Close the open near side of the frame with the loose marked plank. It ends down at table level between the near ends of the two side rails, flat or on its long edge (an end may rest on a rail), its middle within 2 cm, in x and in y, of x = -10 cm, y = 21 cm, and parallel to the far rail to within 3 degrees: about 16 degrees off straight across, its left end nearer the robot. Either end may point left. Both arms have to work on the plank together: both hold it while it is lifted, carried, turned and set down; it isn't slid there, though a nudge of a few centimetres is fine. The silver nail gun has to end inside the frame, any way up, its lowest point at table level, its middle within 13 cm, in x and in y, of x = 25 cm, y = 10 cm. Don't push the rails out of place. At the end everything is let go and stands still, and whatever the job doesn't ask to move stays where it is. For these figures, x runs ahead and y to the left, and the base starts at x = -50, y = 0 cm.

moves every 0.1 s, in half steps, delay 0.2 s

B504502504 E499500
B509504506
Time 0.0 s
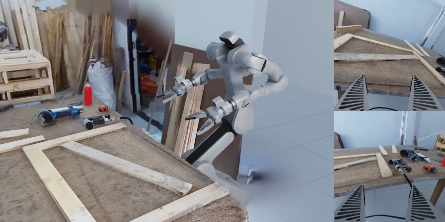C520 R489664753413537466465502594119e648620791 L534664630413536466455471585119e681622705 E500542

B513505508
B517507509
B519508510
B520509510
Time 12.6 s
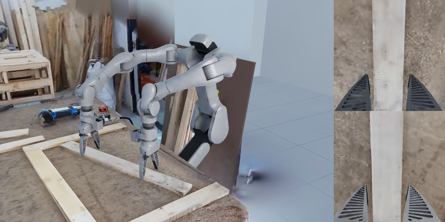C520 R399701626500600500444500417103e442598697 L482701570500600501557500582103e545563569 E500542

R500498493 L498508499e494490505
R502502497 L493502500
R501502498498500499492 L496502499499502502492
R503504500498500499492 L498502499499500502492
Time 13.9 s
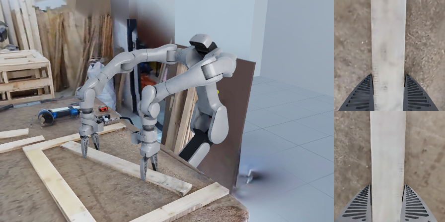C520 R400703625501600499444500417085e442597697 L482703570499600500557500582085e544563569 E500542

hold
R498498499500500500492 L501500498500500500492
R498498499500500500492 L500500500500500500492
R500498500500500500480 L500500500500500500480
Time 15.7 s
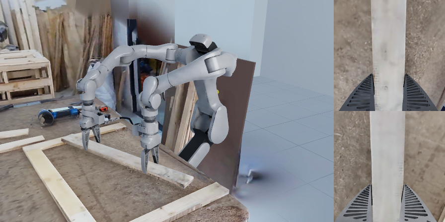C520 R404691629501600500442501418080e439586703 L485691571500600500559500581081e548555569 E500542

R531486526499506502490 L517490508499506502490e515478504
R543496540500508500490 L524494515499508502490
R548496546500510500490 L528494519502508501490
R549496544500510500490 L528496519502508501490
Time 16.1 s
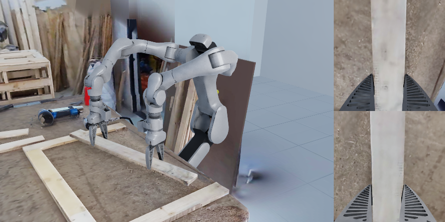C520 R411688634500600500439500421080e437578711 L489690573500600500563500578080e552552569 E500542

R552496544499510502490 L530496517499508502490
R550498543499510502490 L530498517499508502490
R552496544500510500490 L531496518500508500490
R555496544500510500490 L531496518500510500490
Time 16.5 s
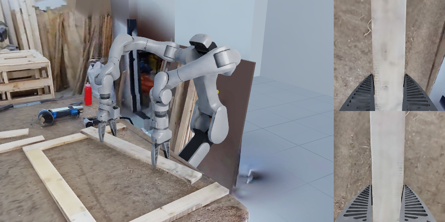C520 R422688644500600500434500425080e437574720 L496689578500600500568500574080e557550568 E500542

R553496542500510500490 L530496517499510502490
R552498544500510500490 L528498519499508502490
R552498544499510502490 L528498519499508502490e518484503
R552498541499510502490 L528498519500508500490e518484503
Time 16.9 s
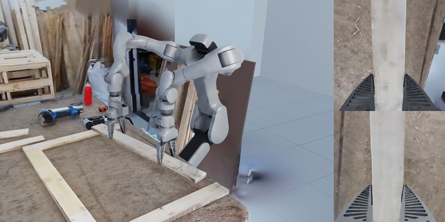C520 R434688654500600500428501430080e437572729 L504689583500600500573500568080e563549567 E500542

R552496541500510500490e504522535 L527494518500508500490
R553498542500510500490e505524534 L528496519499510502490
R556504545500510500490 L532498521500508500490
R550508540500508500490 L527504520502508501490
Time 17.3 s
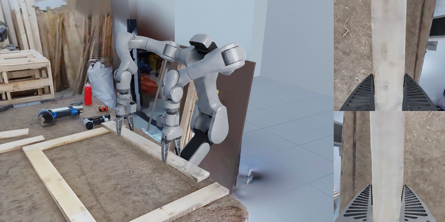C520 R446687662500600500424500435080e438575735 L510689586500600500577500563080e566547567 E500542

R544510535500508500490 L522508517502508501490
R533510530502506501490 L516508515
R523516522e498500496 L512516511500504503490
R518522516502502501490e498494489 L510524507
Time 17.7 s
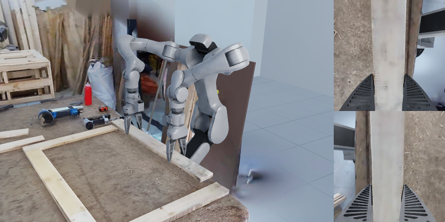C520 R455688669500600500420500440080e438578739 L515690590500600501581500559080e570548566 E500542

R511514508 L505524504502502501490e494506498
R505512504502502501490 L503522500
R500514500e496486482 L498516499
R496514499e497476480 L497514498
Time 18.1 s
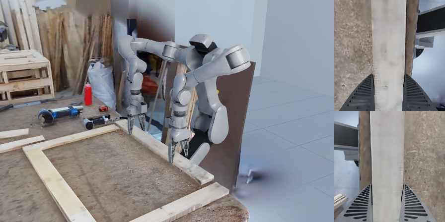C520 R458692672500600501419500441079e438578738 L517695592499600502582500558079e570550566 E500542

R494504495500498503490 L498514496
R495504494 L498514493500500503490
R498504496 L498510496
R497506498e499478484 L498508496
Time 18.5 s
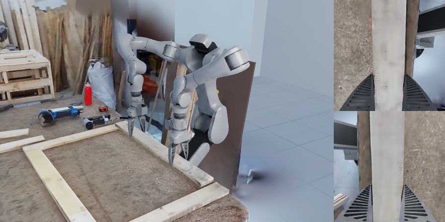C520 R458694672500600502419501441079e438575736 L517697592499600502582500558079e569551565 E500542

R498508499e500472480 L498510496
R495500494 L496508495
R495500494 L498504493
R496500495 L498502496
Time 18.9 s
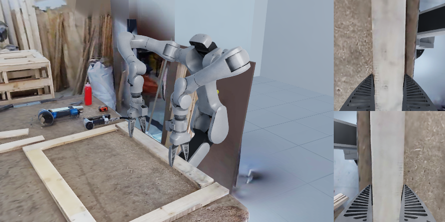C520 R458695672499600502419501441079e438572734 L517699592498600503582500558079e569552565 E500542

R498500496e499494492 L498502496
R498500496 L498502496
R496500495 L498500496
L498500496
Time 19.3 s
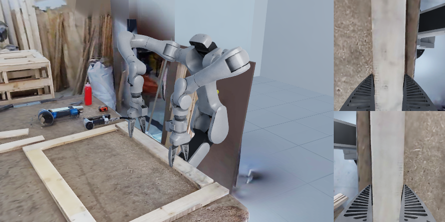C520 R458695672499600502419501441079e438571734 L517699592498600503582500558079e569552565 E500542

hold
R501500496 L502500494
R505500494 L505500494
R510500490 L510500490
R513502490e498482466 L511500488
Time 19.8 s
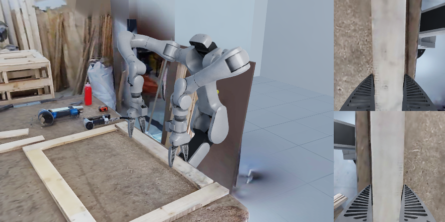C520 R458695671499600501420500441079e438571732 L517699590498600502582501558079e569552565 E500542

R509508494e498480469 L509500492
R503506492 L505502494
R501512498 L501504496498500499490
R502518501498502499490 L501506498
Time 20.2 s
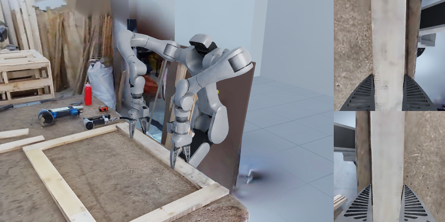C520 R460696669499600501420500441079e437569729 L519700588498600502582500558079e571552564 E500542

R503514502 L502506501
R503512502e500494500 L503504502
R502512504e501494498 L505504504
R500510503500500497490 L503506502500498497490
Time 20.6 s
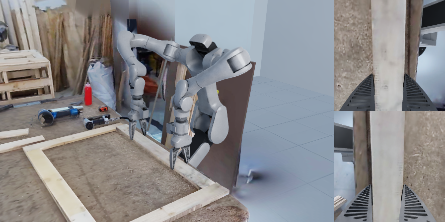C520 R460699668499600500419500441079e437570729 L518701588498600501582501557079e570553564 E500542

R500506503 L503504502
R503506502 L504504501
R503508502 L504506501
R502510501 L503506502
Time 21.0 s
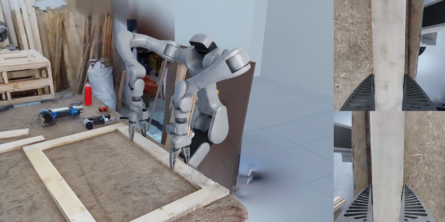C520 R460700668500600500419500441079e437570729 L518701588499600501582500558079e569553564 E500542

R502508501 L503504502
R502504501 L503502502
R502502504 L503502502
R502502504500500500528 L503502502498500499528
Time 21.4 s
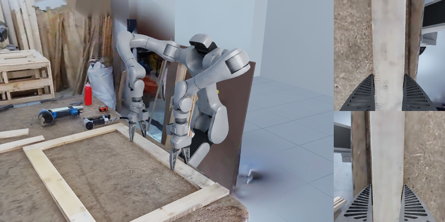C520 R460701668500600500419500441079e437570728 L518702588499600501582500558079e568553564 E500542

R502502501500500500528 L503502502498500499528
R503502502500500500520 L504502501501500498521
R502502504
R504500505
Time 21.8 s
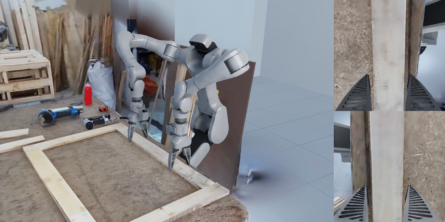C520 R459701668500600500419499441104e437571728 L519702588500600500582500558104e567553564 E500542

R502500504 L497498498
L497498498
hold
hold
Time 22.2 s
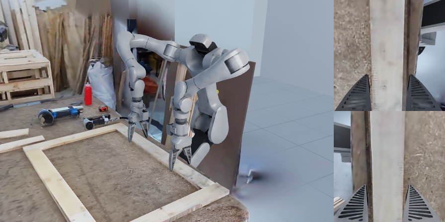C520 R460701668500600500419500441104e437571729 L519702588500600501582499558104e568553564 E500542

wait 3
R500494500 L499496502
R500488500 L499490502
R498476499 L500476500
R497466500 L502464501
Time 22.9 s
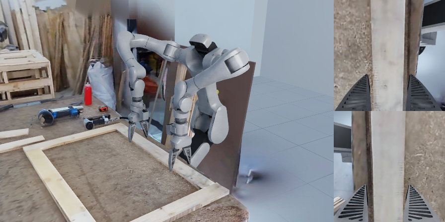C520 R460701669500600500419500441104e437570729 L518701588500600500582500558104e568552565 E500542

R489458504500504500500 L503452500
R483454510500510500500 L504444501
R470456517499516502500 L504440501
R462460527499520502500 L506440499
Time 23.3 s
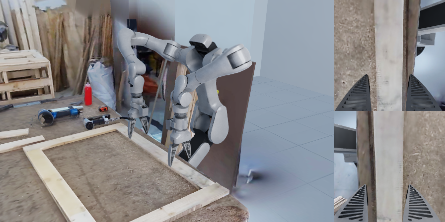C520 R459694670501600500418501443104e438567732 L518694588499600501582500557104e571548566 E500542

R455470536499528502494 L506450499
R446480542499534502494 L504458501
R461488526499522502500e514490538 L506476502
R461492526499524502500e515490534 L508488503
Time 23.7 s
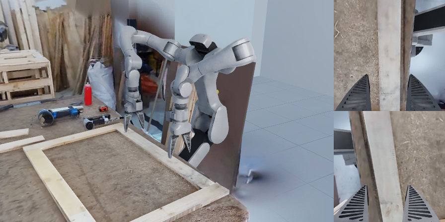C520 R451688678501600500409501460098e441565743 L518682588499600500582501557104e577542569 E500542

R447490530499530502500 L509490504
R454492525499524502500 L509492504
R456492529499526502492 L508498503
R449494542499532502492 L509502504
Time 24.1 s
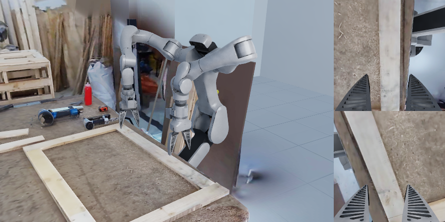C520 R443687684501600500403501476098e445565752 L517680588499600500582501557104e579540569 E500542

R456494532499526502500e517494530 L509502504
R454492531499526502500e516490525 L509502504
R439488532498530503500 L509502504
R454492528499524502500 L506502502
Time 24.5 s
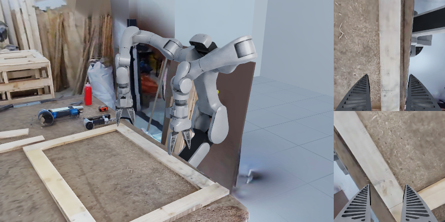C520 R436687692501600500400501495089e448567759 L518680588499600500582501557104e579540570 E500542

R458492533499526502492 L503500502
R450494543500532500492 Le495490506
R456494532499526502500e512496514 Le495490506
R458494533499526502500e510494513 L492498497
